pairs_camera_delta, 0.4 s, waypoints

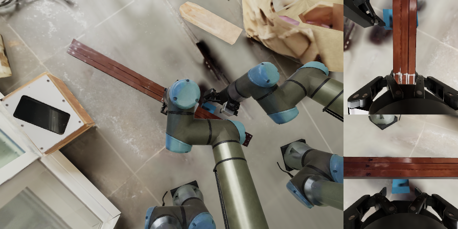R 188 -38 783, -30 25 92, -88 -45 -16, 87. L -13 -69 732, -16 -5 99, -46 89 -2, 60. Camera 796, 16 6 -99

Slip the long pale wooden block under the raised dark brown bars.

R: position x=+13 y=-109 z=-45 rotation rx=-3.4 ry=-1.3 rz=+23.8 grip=+1 | L: position x=+0 y=+0 z=+0 grip=-40
